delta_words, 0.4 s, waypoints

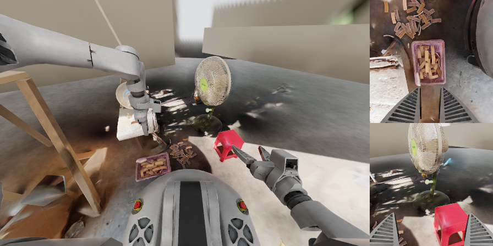R 301 424 294, 2 38 93, 100 1 -3, 119. L -228 451 429, -10 100 0, 21 3 -98, 33. Base. Camera 979, 0 67 75, 100 0 0

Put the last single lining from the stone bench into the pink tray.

R right 0 L left 106 up 28 away 110 tipaway 4 cw 1 tipright 3 open 2 B500500500
